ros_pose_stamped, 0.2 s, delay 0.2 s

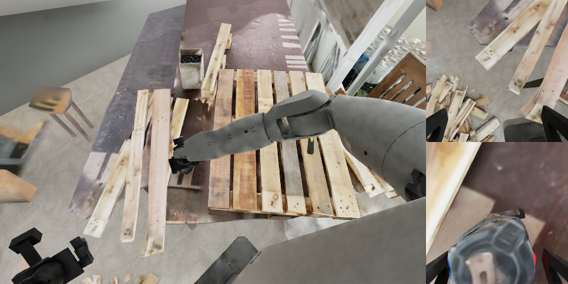R 560 -172 31, 25 -10 -96, -37 -93 0, 89. L 446 259 323, 56 -9 -82, -16 -99 0, 90. Base. Head -42 60. Camera 185 5 913, 37 -34 -87, -68 -74 0
right_pose: {position: {x: 0.5600, y: -0.1719, z: 0.0307}, orientation: {x: 0.974, y: -0.184, z: 0.132, w: 0.027}}
right_gripper: {position: 0.0886}
left_pose: {position: {x: 0.4464, y: 0.2594, z: 0.3232}, orientation: {x: 0.951, y: -0.079, z: 0.299, w: 0.025}}
left_gripper: {position: 0.0896}
base: {forward: 0.0000, left: 0.0000, turn_left: 0.000}
head: {pan: -0.738, tilt: 1.052}

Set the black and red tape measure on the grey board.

right_pose: {position: {x: 0.5585, y: -0.1700, z: 0.0243}, orientation: {x: 0.974, y: -0.182, z: 0.131, w: 0.024}}
right_gripper: {position: 0.0491}
left_pose: {position: {x: 0.4466, y: 0.2596, z: 0.3234}, orientation: {x: 0.951, y: -0.079, z: 0.299, w: 0.025}}
left_gripper: {position: 0.0894}
